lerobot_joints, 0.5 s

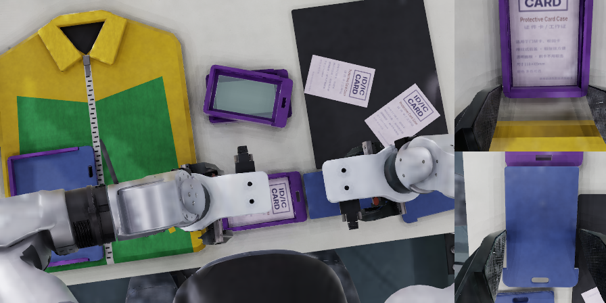R joints -70 -79 109 -18 36 9 23, 169 -153 26, -1 40 -92, 100 1 -1, 59. L joints -60 39 -77 -24 -46 65 -10, 171 8 17, -1 -34 -94, -100 1 1, 66. Camera 93 17 987, 15 -2 -99, -14 -99 0
{"right_j1.pos": -70.3, "right_j2.pos": -79.4, "right_j3.pos": 109.2, "right_j4.pos": -18.4, "right_j5.pos": 35.8, "right_j6.pos": 9.5, "right_j7.pos": 22.7, "right_grip.pos": 72, "left_j1.pos": -59.6, "left_j2.pos": 38.6, "left_j3.pos": -76.7, "left_j4.pos": -23.7, "left_j5.pos": -45.7, "left_j6.pos": 65.1, "left_j7.pos": -10.3, "left_grip.pos": 80}

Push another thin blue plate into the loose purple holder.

{"right_j1.pos": -70.6, "right_j2.pos": -79.3, "right_j3.pos": 108.5, "right_j4.pos": -19.2, "right_j5.pos": 36.0, "right_j6.pos": 9.9, "right_j7.pos": 22.7, "right_grip.pos": 58, "left_j1.pos": -59.5, "left_j2.pos": 38.9, "left_j3.pos": -76.6, "left_j4.pos": -23.6, "left_j5.pos": -45.8, "left_j6.pos": 65.0, "left_j7.pos": -10.2, "left_grip.pos": 63}
